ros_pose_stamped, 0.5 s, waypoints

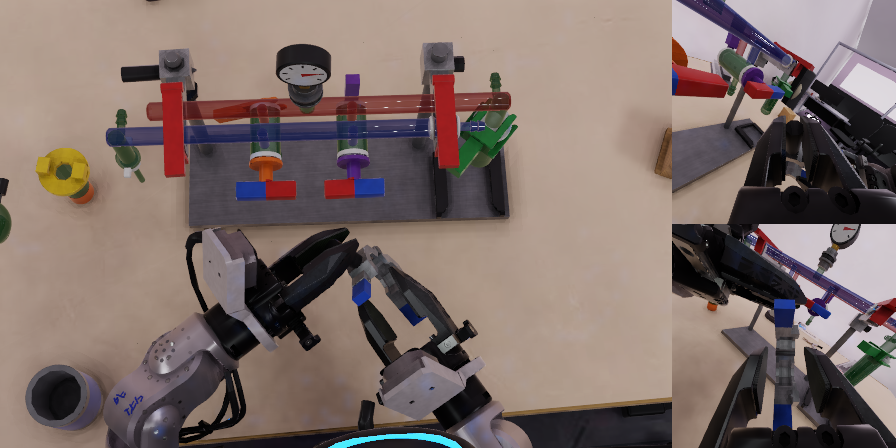R 248 -23 142, 86 51 1, 44 -76 47, 35. L 283 11 180, 55 -83 9, -74 -44 51, 14. Camera 82 29 927, 28 -2 -96, -6 -100 0
right_pose: {position: {x: 0.2481, y: -0.0226, z: 0.1421}, orientation: {x: -0.614, y: -0.345, z: -0.710, w: 0.013}}
right_gripper: {position: 0.0353}
left_pose: {position: {x: 0.2828, y: 0.0107, z: 0.1805}, orientation: {x: 0.658, y: -0.148, z: 0.535, w: 0.509}}
left_gripper: {position: 0.0139}

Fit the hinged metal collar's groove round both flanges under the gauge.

right_pose: {position: {x: 0.2743, y: -0.0067, z: 0.1439}, orientation: {x: -0.616, y: -0.344, z: -0.709, w: 0.009}}
right_gripper: {position: 0.0360}
left_pose: {position: {x: 0.2827, y: 0.0106, z: 0.1804}, orientation: {x: 0.658, y: -0.148, z: 0.535, w: 0.508}}
left_gripper: {position: 0.0000}
